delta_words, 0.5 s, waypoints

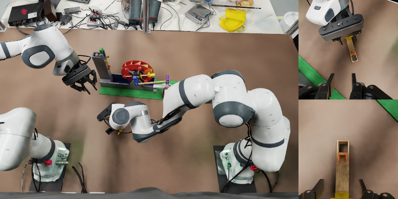R -176 1024 335, -21 96 20, 68 0 73, 64. L -279 817 458, 32 91 -26, -84 15 -53, 35. Camera 1092, 2 90 45, 100 -2 0

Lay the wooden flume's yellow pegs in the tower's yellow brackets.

R left 7 down 31 away 6 tipaway 0 close 1 L up 1 tipaway 0 close 1
